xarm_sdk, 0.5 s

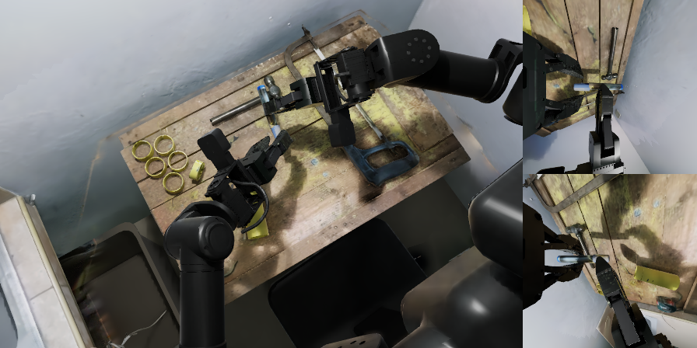R 499 28 132, 39 46 -79, 10 84 54, 19. L 441 48 118, 43 -72 -54, -33 -68 65, 44. Camera 189 254 966, 22 -14 -96, -55 -84 0
right.set_servo_cartesian([498.9, 28.1, 132.1, 146.0, 16.6, 162.5])
right.set_gripper_position(171)
left.set_servo_cartesian([441.1, 48.5, 118.4, 129.8, -31.9, 6.8])
left.set_gripper_position(393)

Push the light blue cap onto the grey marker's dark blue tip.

right.set_servo_cartesian([490.4, 26.1, 106.8, 155.6, 14.4, 165.6])
right.set_gripper_position(0)
left.set_servo_cartesian([416.3, 136.7, 166.2, 129.8, -31.9, 6.7])
left.set_gripper_position(399)
